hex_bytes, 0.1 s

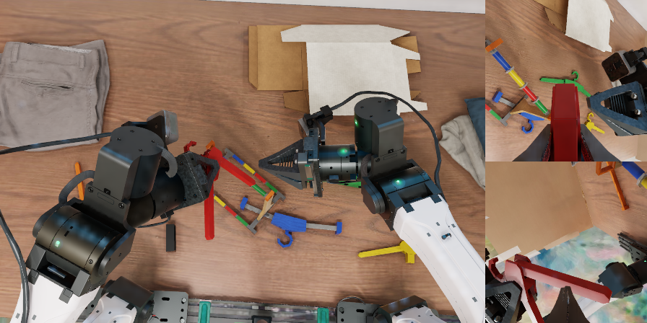R 36 649 195, -97 25 4, 22 91 -35, 0. L -53 603 175, 55 68 49, 75 -66 8, 16. Camera 921, 0 96 30, 100 0 0

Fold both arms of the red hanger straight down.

8007F47FD7FE8027F4FFF8047FC800800800800FFF
